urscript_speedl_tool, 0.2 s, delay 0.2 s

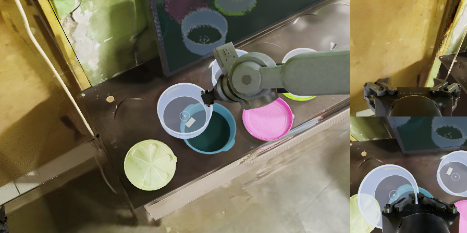R 84 962 446, -22 93 28, 89 8 45, 6. L -419 865 141, -16 58 80, 98 0 19, 102. Camera 1093, 0 92 38, 100 0 0

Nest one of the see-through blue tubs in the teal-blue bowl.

speedl(in_tool([-0.032, 0.035, -0.012, 0.01, 0.00, 0.00]), a=5) # right
rq_move(255) # right
speedl(in_tool([0.000, 0.000, 0.000, 0.00, 0.00, 0.00]), a=5) # left
rq_move(0) # left
